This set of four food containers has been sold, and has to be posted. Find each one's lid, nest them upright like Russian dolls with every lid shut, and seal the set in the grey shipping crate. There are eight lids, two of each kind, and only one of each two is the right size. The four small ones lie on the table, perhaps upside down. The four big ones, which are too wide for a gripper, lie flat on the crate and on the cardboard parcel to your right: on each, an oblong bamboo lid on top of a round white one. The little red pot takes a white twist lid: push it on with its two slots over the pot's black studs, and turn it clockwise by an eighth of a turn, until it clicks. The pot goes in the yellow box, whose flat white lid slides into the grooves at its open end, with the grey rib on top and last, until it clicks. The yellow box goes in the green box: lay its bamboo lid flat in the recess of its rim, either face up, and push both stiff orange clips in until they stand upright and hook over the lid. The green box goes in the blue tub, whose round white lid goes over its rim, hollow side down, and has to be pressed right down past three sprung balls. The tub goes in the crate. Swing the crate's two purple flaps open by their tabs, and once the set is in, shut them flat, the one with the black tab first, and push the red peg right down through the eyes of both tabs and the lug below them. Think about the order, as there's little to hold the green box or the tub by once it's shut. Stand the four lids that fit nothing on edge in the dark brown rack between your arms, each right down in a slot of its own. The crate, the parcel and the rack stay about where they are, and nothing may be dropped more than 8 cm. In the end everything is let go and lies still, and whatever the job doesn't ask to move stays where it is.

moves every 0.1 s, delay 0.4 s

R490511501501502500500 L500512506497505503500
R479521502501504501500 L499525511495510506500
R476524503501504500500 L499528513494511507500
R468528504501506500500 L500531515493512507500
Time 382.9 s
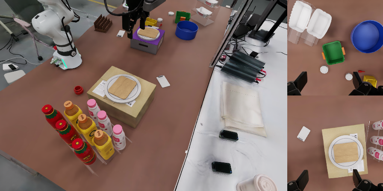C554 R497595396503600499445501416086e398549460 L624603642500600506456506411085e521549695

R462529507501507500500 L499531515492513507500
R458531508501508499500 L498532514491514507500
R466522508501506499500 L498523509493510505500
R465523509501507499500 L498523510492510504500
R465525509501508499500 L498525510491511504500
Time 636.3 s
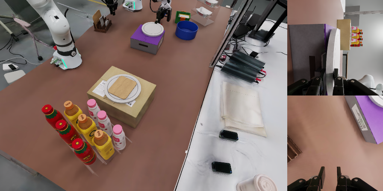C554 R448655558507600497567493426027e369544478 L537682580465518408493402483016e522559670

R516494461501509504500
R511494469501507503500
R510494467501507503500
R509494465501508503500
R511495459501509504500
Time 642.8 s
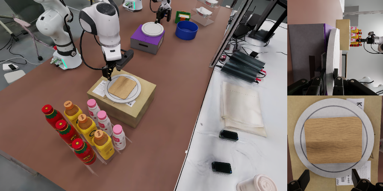C554 R468659396501600500453500412082e382545464 L537682580465517408493402484015e523560670

R503502495
R501501499
hold
R499498503
R498497503
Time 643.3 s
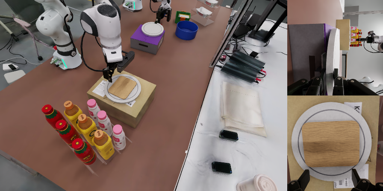C554 R469659393501600499453500412082e385545463 L537682580465517408493402484015e523560670

R498497502
R498498502
R499498502
R499498503
R499498503
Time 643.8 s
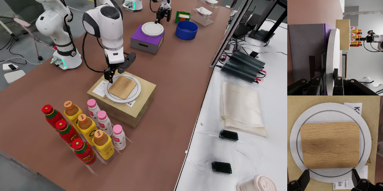C554 R470660393499600500454499411082e387545463 L537682580465517408493402484015e523560670

R499498503
R499498502
R499499502
R499501502
R499502502
R499502502
R499502501
hold
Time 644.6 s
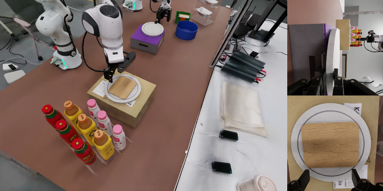C554 R469659393499600500454500411082e386545463 L537682580465517408493402484015e523560670

hold
hold
hold
R501511499 L500491500
R502522500 L500482500
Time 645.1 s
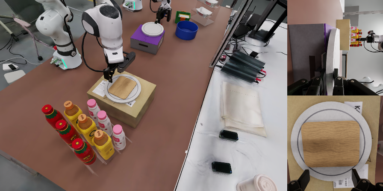C554 R469659393499600500454500411082e386545463 L537682580465518408493402484015e523559671

R502531499 L501471503
R503537498 L502461507
R504533495 L501450515500500501490
R504527493 L499441522499501501490
R505521492 L498439528499500500490
R505516493 L487439529499502498490
R504514493 L475442528500505496490
R504513494 L464444526500507494490
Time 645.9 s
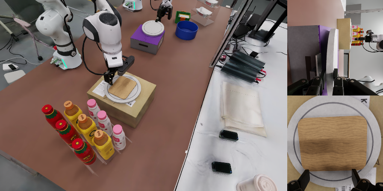C554 R468667395500600501453501412082e388546463 L538677581464521409491402481015e519555675

R504511494 L469453518499505497490
R504512494 L464455516500505496490
R504513494 L459458516501507495490
R504514494 L453457518502509493490
R504513493 L461460514500507496490
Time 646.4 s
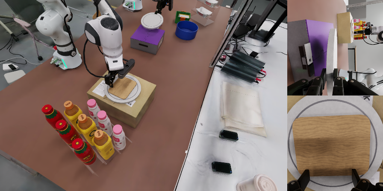C554 R469671395500600501453501412082e391546462 L535665591460529413481405477014e509546691

R504511493 L460458515500507496490
R504509493 L457459518501508495490
R503509493 L452458520502509494490
R503509493 L459462515501506496490
R502509492499495500500 L457461516501507496490
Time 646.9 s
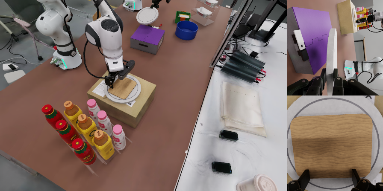C554 R469673395500600501453501412082e392547462 L525656596457539419468409473014e497542707

R501508490499491501500 L455462519502508495490
R500508489499488501500 L451462521503509494490
R499508490499491502500 L459467517501507496490
R497508490499490502500 L456468518501507495490
R496508489499488502500 L453470520502508494490
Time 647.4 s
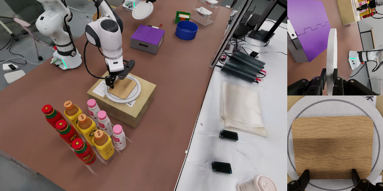C554 R470673394501600501457501410082e392547462 L514647602454550427454416472014e484543725

R494508488499487502500 L449470520504510493490e458532551
R493508488499485503500 L445468521505511492490e459536551
R492508487499485503500 L442468522505511492490
R492508488499485503500 L444471523505511493490
R492508487499485504500 L443474522505511493490
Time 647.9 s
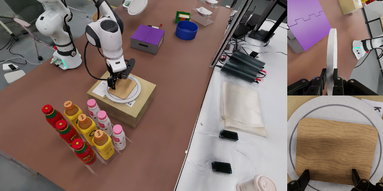C554 R470673393503600500470501405082e393547462 L504640607454559434442424472014e473548738

R492508487499484504500 L441477522506512493490
R493508488500485504500 L444479520507512493490
R493508488500484504500 L442480518507512493490
R492509487500483504500 L441480516508513492490
R492509488500485504500 L445483515508512493490e491515514
